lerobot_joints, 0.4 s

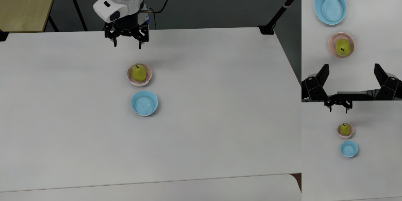R joints 7 -2 -3 -108 -4 107 8, 552 25 230, -1 -5 -100, -4 -100 5, 89. Camera 1025 110 755, -43 1 -90, -2 100 2
{"j1.pos": 6.5, "j2.pos": -1.7, "j3.pos": -2.5, "j4.pos": -108.1, "j5.pos": -3.6, "j6.pos": 106.9, "j7.pos": 7.7, "grip.pos": 99}

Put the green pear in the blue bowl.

{"j1.pos": 7.3, "j2.pos": -1.4, "j3.pos": -1.7, "j4.pos": -117.2, "j5.pos": -1.6, "j6.pos": 116.5, "j7.pos": 10.9, "grip.pos": 100}
